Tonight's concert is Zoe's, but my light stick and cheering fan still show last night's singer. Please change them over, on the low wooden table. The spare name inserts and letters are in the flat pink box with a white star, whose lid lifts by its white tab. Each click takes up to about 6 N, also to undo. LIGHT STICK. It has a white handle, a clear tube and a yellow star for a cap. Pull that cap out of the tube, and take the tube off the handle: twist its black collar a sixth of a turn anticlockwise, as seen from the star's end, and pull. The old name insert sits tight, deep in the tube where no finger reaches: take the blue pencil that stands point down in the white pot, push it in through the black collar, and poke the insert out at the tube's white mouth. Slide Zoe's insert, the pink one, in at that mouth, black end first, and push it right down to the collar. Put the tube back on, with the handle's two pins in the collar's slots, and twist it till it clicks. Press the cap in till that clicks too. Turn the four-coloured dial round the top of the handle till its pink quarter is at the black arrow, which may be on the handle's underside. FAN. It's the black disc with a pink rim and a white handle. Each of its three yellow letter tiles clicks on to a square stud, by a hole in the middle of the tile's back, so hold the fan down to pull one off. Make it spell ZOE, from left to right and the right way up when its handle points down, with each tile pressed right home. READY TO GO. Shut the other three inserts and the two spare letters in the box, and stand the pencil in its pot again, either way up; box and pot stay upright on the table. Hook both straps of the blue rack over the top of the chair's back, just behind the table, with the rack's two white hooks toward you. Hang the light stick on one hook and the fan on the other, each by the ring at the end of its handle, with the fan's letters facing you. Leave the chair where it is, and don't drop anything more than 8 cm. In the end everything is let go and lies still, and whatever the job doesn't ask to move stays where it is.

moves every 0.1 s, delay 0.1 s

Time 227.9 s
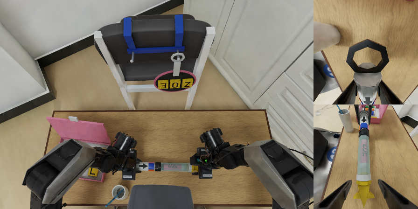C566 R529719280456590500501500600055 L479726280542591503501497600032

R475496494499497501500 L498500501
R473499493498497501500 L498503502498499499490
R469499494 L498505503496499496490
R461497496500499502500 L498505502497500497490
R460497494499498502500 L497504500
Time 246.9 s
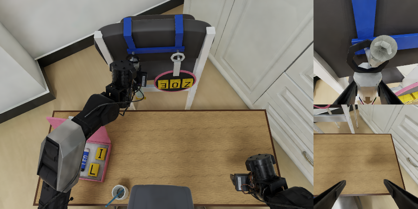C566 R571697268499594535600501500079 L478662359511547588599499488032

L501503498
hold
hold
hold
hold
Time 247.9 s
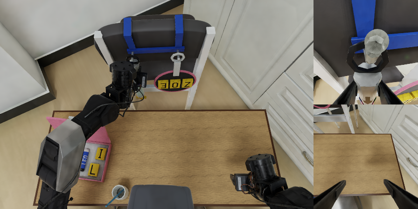C566 R571697268499594535600501500079 L478663359512547587599499487032

hold
hold
hold
hold
hold
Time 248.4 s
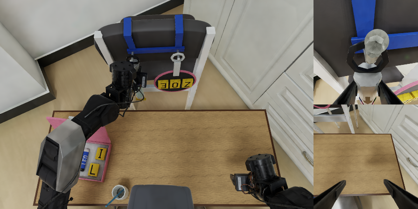C566 R571697268499594535600501500079 L478663359512547587599499487032

hold
hold
hold
hold
hold
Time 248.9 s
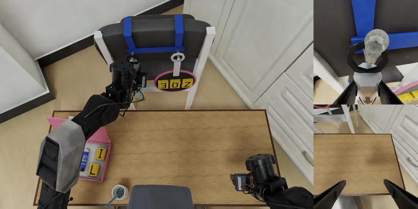C566 R571697268499594535600501500079 L478663359512547587599499487032

hold
hold
hold
hold
hold
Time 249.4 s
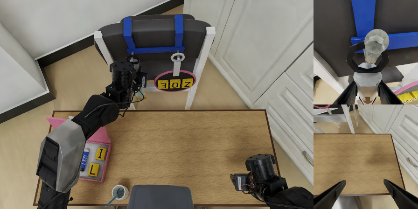C566 R571697268499594535600501500079 L478663359512547587599499487032

hold
hold
hold
hold
hold
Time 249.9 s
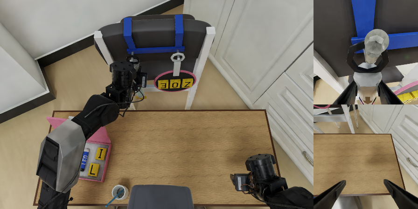C566 R571697268499594535600501500079 L478663359512547587599499487032

L500501500500500500529
L500501500500500500529
L500501500500500500520
hold
hold
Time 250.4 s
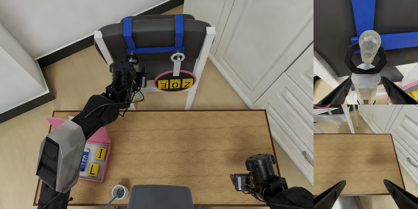C566 R571697268499594535600501500079 L478663359512547587599499487059

hold
hold
L499487484501499499500
L498473468503499498500
L492478464501500499460
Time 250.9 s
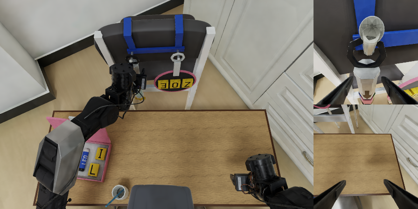C566 R571697268499594535600501500079 L477663355511548587599500487059

L486488468498500501460
L476508483493499504461
L472519495491499506480
L474518502493499505494
L474520502492499505500
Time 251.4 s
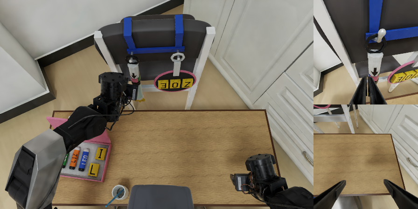C566 R571697268499594535600501500079 L469662346509554584599503487004

L472524502489500506500
L478518503492499504500
L476514504493499503500
L472514501492500503500
L463514500490498503500
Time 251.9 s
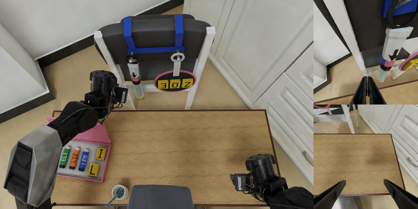C566 R571697268499594535600501500079 L458673345506567574598509484004

L462515498489498503500
L463513497489498503500
L463514495489498502500
L464513493489498501500
L463512491489497501500
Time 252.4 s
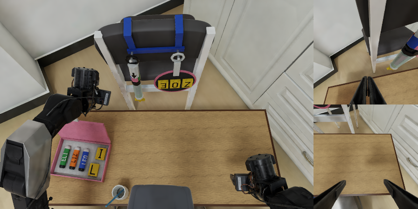C566 R571697268499594535600501500079 L442680343502581559598510483004

L463509489489497500500
L464508488489497499500
L476504494494497500500
L480503494495497499500
L483504490493498498500
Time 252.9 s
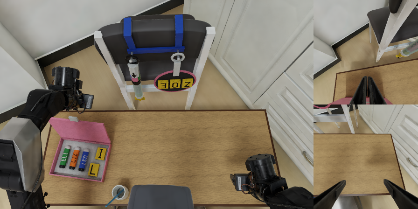C566 R571697268499594535600501500079 L428685337501590544599507484004

L479503490493498499500
L486501496496498500500
L489500496497498499500
L491500495497499498500
L490500495497499499500
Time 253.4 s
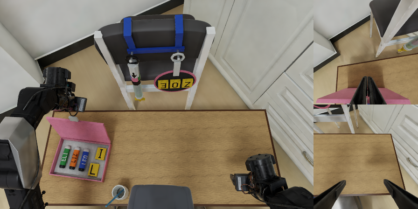C566 R571697268499594535600501500079 L422687332502593535599503485004

L491499497498499499500
L492499497498499499500
L492500497498498499500
L493500497498499499500
L493500498498499499500
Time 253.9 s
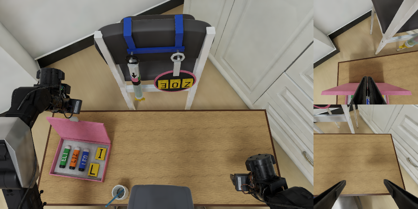C566 R571697268499594535600501500079 L418687329504595531599500486004

L495499500
L497499502
L499499502
L499499502
L499499502
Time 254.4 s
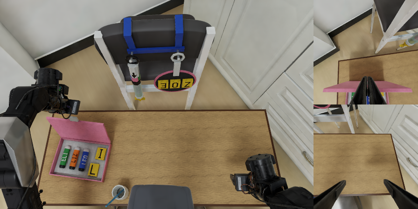C566 R571697268499594535600501500079 L417687329504596529599499487004

L499499502
hold
hold
hold
hold
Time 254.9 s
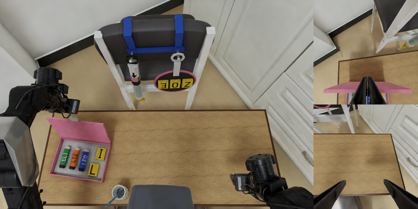C566 R571697268499594535600501500079 L417687329504595529599500487004

hold
hold
hold
hold
hold
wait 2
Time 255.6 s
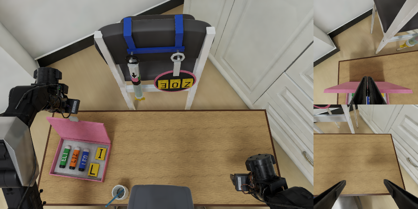C566 R571697268499594535600501500079 L417687329504595530599500487004

hold
hold
hold
hold
hold
hold
